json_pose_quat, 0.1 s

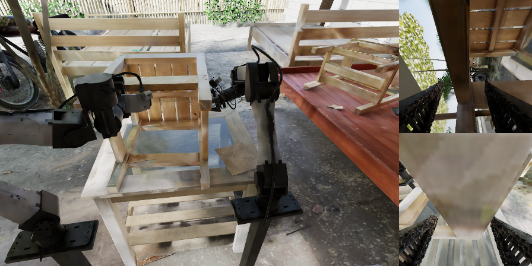R 475 -200 130, 9 93 -36, 99 -12 -8, 94. L 249 109 328, 100 6 0, -1 4 -100, 76. Camera -345 -37 581, 79 -14 -59, -17 -99 0
{"right": {"position": [0.475, -0.200, 0.130], "rotation": [0.398, -0.632, -0.530, -0.401], "gripper": 0.094}, "left": {"position": [0.249, 0.109, 0.328], "rotation": [0.521, -0.506, 0.496, -0.476], "gripper": 0.076}}

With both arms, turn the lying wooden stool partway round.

{"right": {"position": [0.481, -0.194, 0.149], "rotation": [0.376, -0.626, -0.539, -0.421]}, "left": {"position": [0.258, 0.102, 0.332], "rotation": [0.508, -0.502, 0.498, -0.493], "gripper": 0.075}}
